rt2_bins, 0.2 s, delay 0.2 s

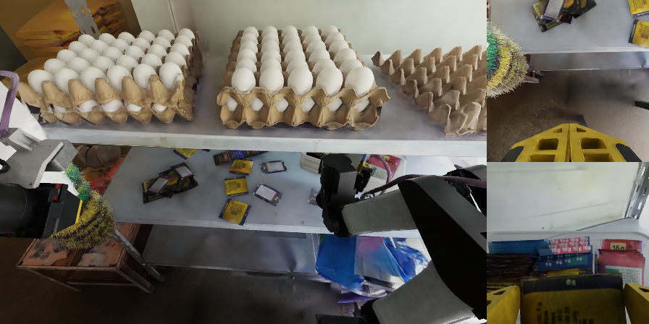R 377 -326 133, 73 -65 -18, -65 -75 6, 72. L 215 265 302, 46 -10 -88, -21 -98 0, 0. Camera -4 5 598, 68 -6 -73, -14 -99 -4

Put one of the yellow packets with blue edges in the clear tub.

0 128 126 127 128 129 126 74 128 128 128 128 128 128 255
